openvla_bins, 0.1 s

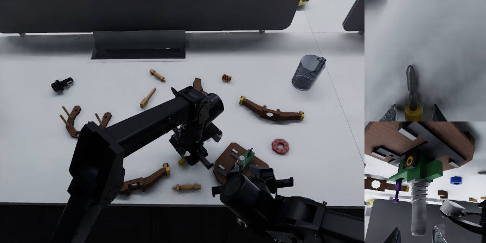R 152 115 626, 2 -31 95, -99 12 6, 30. L 12 108 755, -6 60 79, 62 65 -45, 30. Camera 707, -3 -54 -84

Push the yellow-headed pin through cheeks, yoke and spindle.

128 128 128 128 128 128 89 128 128 128 128 127 128 0
